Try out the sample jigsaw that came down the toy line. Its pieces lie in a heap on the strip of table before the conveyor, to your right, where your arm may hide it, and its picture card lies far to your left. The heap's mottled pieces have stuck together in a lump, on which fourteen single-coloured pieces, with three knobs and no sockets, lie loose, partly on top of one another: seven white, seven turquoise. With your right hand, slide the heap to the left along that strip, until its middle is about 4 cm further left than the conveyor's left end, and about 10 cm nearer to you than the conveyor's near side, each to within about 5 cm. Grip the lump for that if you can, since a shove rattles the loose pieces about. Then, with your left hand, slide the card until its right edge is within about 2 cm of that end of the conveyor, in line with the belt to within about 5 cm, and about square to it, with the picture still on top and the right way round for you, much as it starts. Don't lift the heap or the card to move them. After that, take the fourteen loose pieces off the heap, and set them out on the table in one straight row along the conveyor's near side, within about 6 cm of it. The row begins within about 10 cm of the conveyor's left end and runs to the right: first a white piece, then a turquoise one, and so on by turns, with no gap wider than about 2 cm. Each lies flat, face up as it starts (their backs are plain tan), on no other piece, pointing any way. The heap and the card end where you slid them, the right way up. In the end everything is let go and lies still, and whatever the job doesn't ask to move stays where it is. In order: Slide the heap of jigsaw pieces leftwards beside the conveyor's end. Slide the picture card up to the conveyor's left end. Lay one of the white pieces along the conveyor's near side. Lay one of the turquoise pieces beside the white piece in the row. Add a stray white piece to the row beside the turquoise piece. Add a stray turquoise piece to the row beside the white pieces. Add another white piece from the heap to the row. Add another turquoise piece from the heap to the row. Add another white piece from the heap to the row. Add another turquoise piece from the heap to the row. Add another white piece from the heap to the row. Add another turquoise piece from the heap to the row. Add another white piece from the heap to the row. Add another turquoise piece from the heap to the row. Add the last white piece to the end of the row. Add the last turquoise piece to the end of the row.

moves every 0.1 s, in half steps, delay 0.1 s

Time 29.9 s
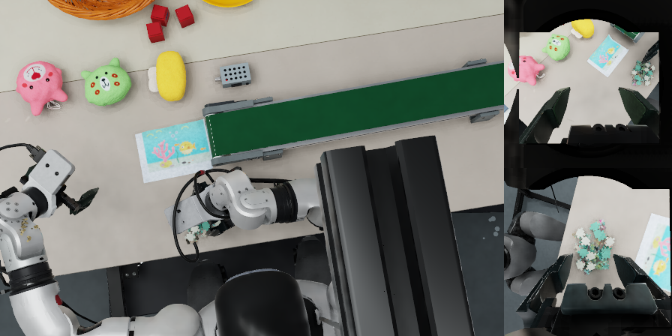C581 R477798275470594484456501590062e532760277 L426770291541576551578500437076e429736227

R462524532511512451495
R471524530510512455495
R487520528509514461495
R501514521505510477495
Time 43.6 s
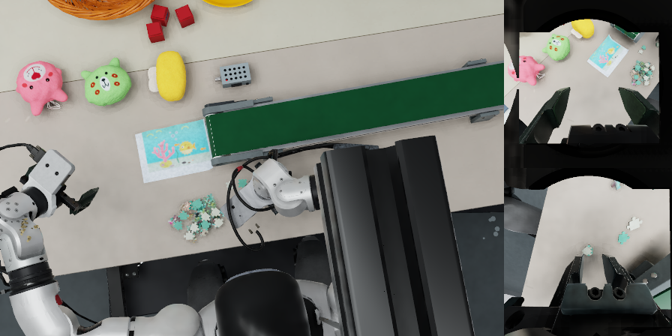C581 R509802286502600501435500576028e552747282 L426770292541576551578500437076e429736227

R504498491
R499500494
R501500496
hold
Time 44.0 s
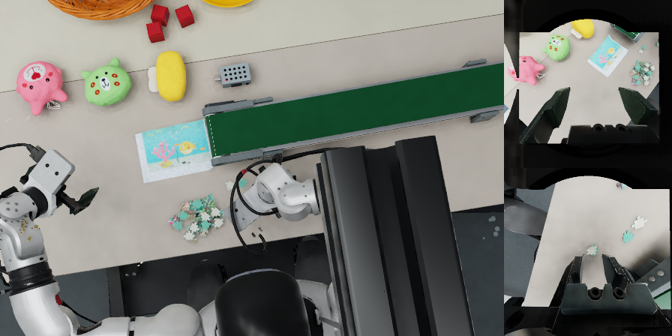C581 R510802285501600501436500577028e553747282 L426770292541576551578500437076e429736227

hold
hold
hold
hold
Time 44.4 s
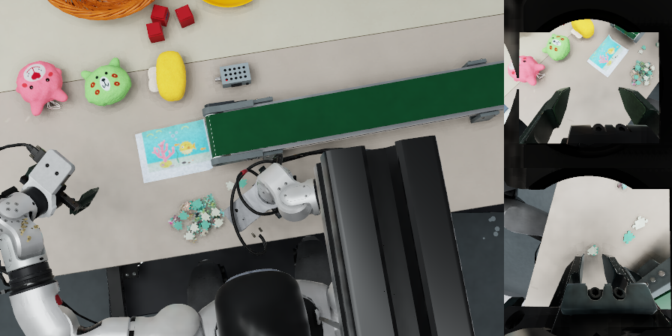C581 R510802285501600501436500577028e553748282 L426770292541576551578500437076e429736227

hold
R498512498
R498522498498500502500
R498522500
R500516502
R498508502
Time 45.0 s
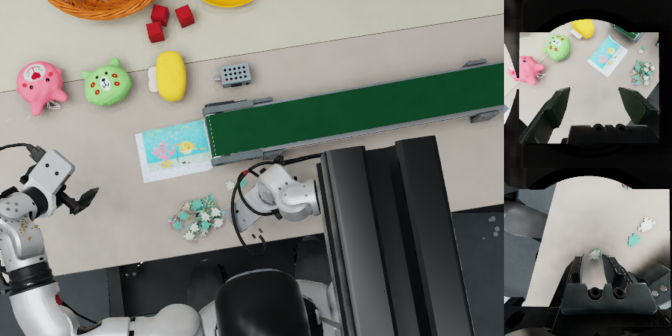C581 R511805284501600499437501578028e554749282 L426770292541576551578500437076e429736227

R498504502
R497502503
R499502504
hold
